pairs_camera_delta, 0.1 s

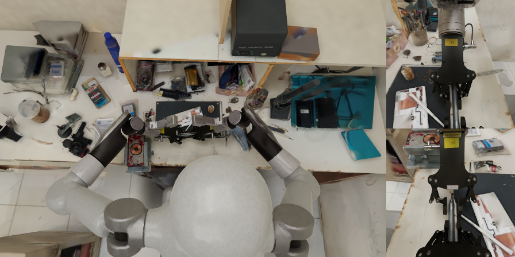R -6 26 1158, -77 24 60, -5 -95 31, 15. L -49 29 1160, 77 15 62, 6 95 -30, 22. Camera 1168, 0 -31 -95

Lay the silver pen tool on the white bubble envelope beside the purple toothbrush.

R: position x=+0 y=+0 z=+0 grip=-15 | L: position x=+1 y=-1 z=+0 rotation rx=-0.1 ry=+0.1 rz=-0.1 grip=-22
